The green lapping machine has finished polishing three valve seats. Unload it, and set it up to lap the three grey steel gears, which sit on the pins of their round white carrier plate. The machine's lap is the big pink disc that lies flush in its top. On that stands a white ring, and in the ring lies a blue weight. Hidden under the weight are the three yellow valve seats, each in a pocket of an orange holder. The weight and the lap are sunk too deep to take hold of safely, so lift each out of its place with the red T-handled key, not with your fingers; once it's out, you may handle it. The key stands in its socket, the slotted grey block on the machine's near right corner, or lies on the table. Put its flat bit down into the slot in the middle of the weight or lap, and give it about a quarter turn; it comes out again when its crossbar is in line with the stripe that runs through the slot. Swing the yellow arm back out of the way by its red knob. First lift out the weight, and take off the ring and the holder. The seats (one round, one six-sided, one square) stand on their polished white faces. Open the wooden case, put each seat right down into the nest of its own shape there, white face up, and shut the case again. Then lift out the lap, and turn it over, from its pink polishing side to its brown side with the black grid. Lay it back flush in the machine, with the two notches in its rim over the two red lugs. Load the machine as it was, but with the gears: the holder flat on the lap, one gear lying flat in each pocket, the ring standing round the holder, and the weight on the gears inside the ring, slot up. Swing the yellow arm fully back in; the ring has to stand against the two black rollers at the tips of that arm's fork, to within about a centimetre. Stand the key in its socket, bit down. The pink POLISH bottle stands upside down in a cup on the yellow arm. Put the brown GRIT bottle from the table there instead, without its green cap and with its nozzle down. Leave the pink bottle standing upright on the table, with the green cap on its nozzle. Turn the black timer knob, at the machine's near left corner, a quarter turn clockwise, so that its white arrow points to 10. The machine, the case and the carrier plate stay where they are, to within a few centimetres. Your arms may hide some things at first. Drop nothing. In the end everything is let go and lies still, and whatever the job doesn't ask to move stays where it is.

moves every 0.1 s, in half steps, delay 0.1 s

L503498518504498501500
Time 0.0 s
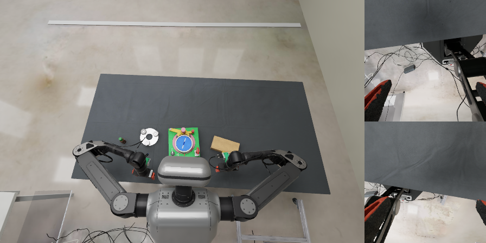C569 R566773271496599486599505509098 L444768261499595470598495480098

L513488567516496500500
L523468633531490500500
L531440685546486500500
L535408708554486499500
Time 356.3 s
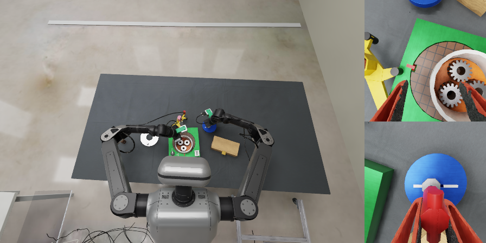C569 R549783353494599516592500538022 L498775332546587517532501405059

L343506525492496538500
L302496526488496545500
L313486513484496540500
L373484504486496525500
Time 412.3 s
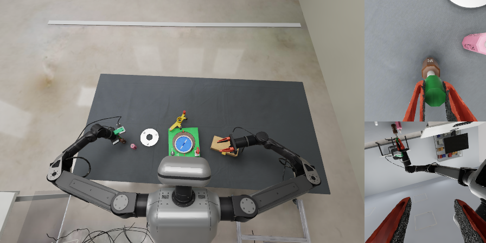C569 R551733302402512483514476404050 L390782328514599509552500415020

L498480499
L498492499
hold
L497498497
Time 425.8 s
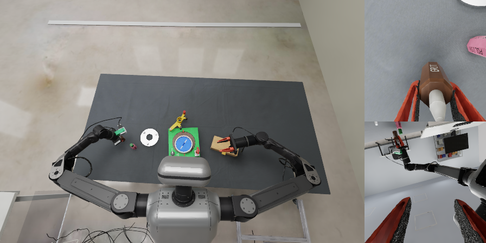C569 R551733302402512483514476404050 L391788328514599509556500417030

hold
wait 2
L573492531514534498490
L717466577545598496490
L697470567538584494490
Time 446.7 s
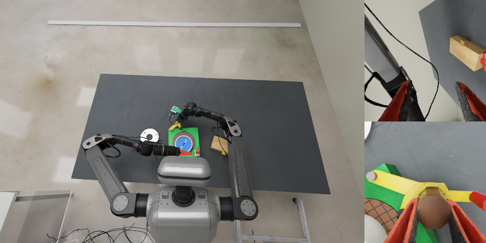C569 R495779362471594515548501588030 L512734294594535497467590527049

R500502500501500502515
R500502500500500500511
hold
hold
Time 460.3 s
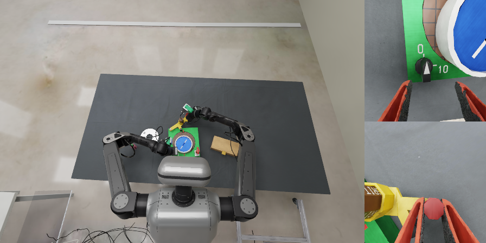C569 R509785372455582534560500580019 L484782301521597510598479502049

R520500476500508500500
R521500469500510500500
R516500477499506498500
R516500477499506498500
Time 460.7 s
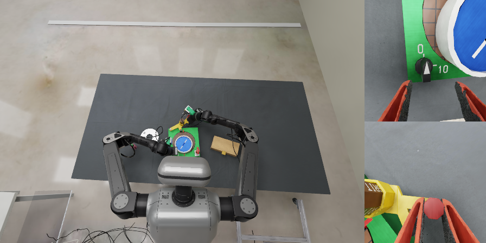C569 R512785368457582537566500575019 L484782301521597510598479502049

R517500472499508498500
R518500468500510500500
R512500476
R509500475500504500500
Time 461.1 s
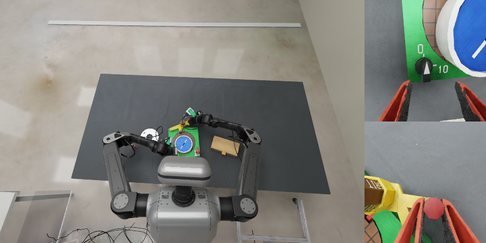C569 R514785364460582540571500570019 L484782301521597510598479502049

R513500472499508498500
R513500465499510498500
R509500475
R507500473500504500500
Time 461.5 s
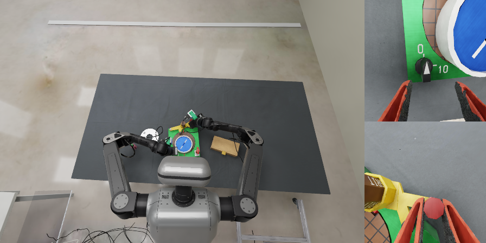C569 R516785360463582543576500566019 L484782301521597510598479502049

R508500471500508500500
R509500464500510500500
R507500473
R505500472500504500500
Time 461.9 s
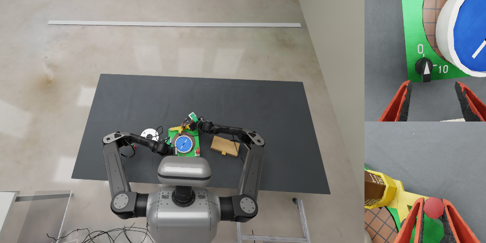C569 R517785355466582546580500560019 L484782301521597510598479502049

R503500468498508501500
R504500463498510499500
R503500472
R498500471500504500500
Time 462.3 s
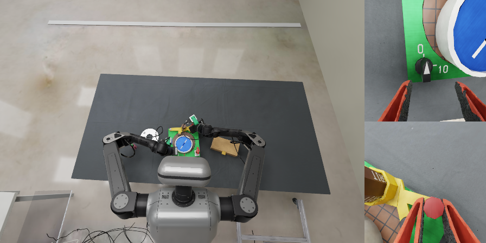C569 R518785351469582547584500554020 L484782301521597510598479502049

R497500468500508500500
R496500462500508500500
R495500468
R495500468500504500500
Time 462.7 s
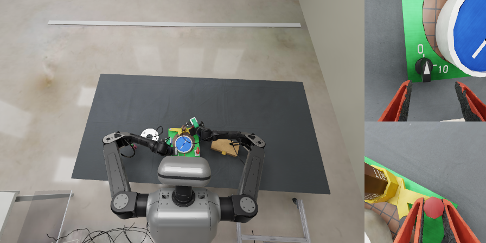C569 R519785347472582550588500548020 L484782301521597510598479502049

R497500466500508500505
R496502462499510498500
R494502472
R494502477498502499500
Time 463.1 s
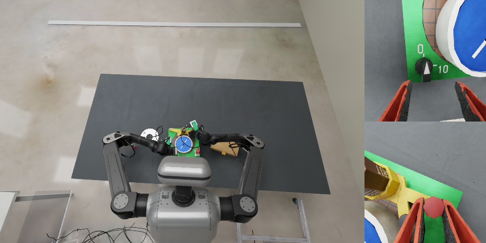C569 R518785341476582552591500542020 L484782301521597510598479502049

R494500479498502501500
R495500483
R497502488
R497502488498498501514
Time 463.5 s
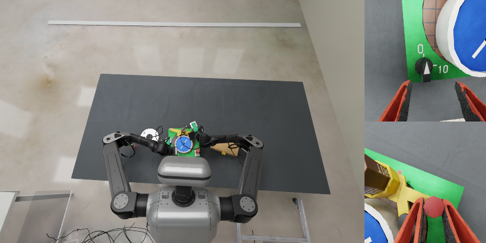C569 R518785340477582553592500540020 L484782301521597510598479502049

R496502487498498501514
R497502490498498499510
hold
hold
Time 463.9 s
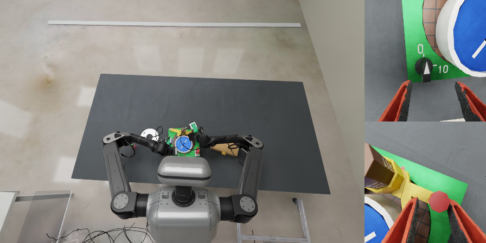C569 R518785339476582551591500541033 L484782301521597510598479502049

hold
hold
R501486502
R502474501
R501464504
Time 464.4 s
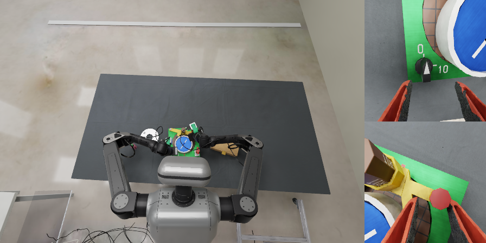C569 R518784338477583550591500542033 L484782301521597510598479502049

R504464507
R506466507502502499507
R504464507502502499507
R502462506
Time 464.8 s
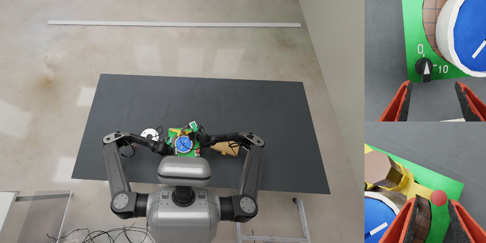C569 R518779338477583550591500542039 L484782301521597510598479502049

R502462506
R504470505
R504482505
R503492503
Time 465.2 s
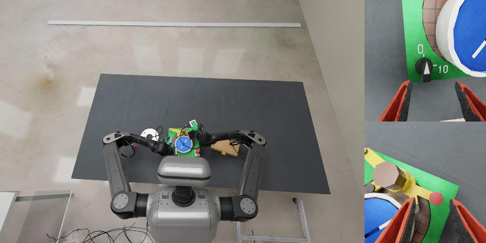C569 R517773338477583551591500542039 L484782301521597510598479502049

R502498501
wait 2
L499512502500500500495
L497524503499500502495
L498522501498498501490
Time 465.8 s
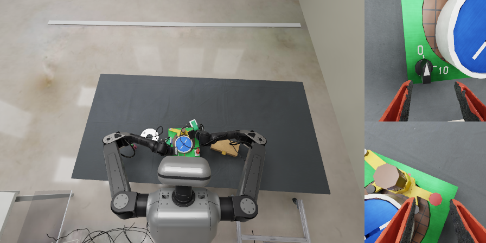C569 R517773339477583551591500542039 L484783302521597510598479501047

L501522502500498500490
L499524504500500500490
L498532501498500501490
L498532501500498500491
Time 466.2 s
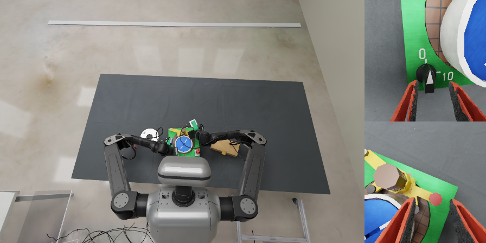C569 R517773339477583551591500542039 L484788302520597509598479502031

L499522498500498500495
L498514499
L498508501
L499504502500500500495
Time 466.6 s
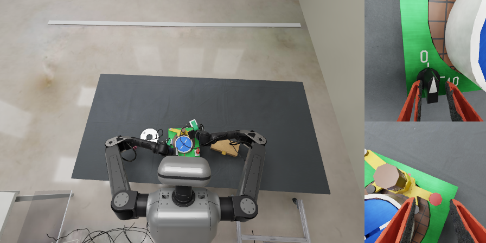C569 R517773339477583551591500542039 L484792302521597509598479503027

L498502501500500500495
L498502501500500500490
L498500501500500500490
L498500501500500500490
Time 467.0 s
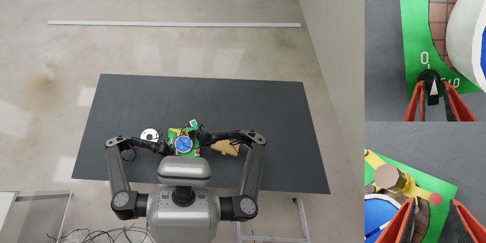C569 R517773339477583551591500542039 L484792302520598509598480503015

L502500499500500500493
L502500499500500500495
L500500500500500500495
L498498501500516500505
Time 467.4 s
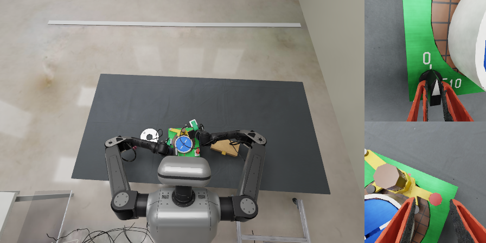C569 R517773339477583551591500542039 L484792302520598509598480503015

L498498501500530500500
L500498500499534498500
L500500500499534498500
L500500500499534498500
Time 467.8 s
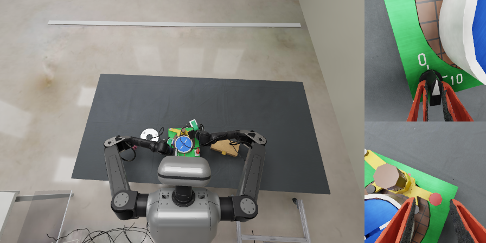C569 R517773339477583551591500542039 L483792302521598506596480482015

L500500500498534501500
L500500500498534501500
L499500502498534501500
L499500502500534500500
